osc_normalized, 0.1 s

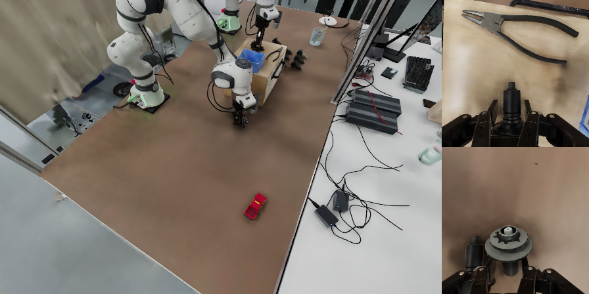R 548 -446 31, 1 0 -100, 24 -97 1, 41. L 464 -34 233, -1 0 -100, 21 -98 0, 42. Camera 845 -1142 858, -29 49 -82, 87 49 -2

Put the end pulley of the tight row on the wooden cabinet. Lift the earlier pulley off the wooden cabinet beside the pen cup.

[-0.010, 0.000, -0.002, -0.001, 0.003, -0.003, 0.04, -0.005, 0.008, -0.002, 0.004, 0.002, -0.002, 0.04]
